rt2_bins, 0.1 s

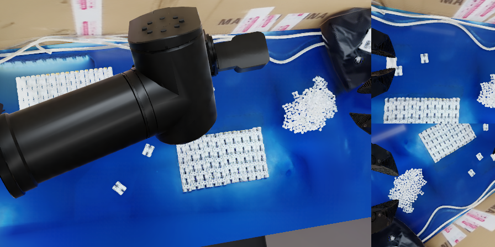R 266 -285 141, 18 29 -94, 86 -51 0, 44. L 335 10 72, 1 -25 -97, -100 -6 0, 19. Camera 184 179 851, 11 -20 -97, -14 -97 19

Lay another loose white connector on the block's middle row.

0 128 128 128 128 128 128 134 131 142 128 129 128 129 222
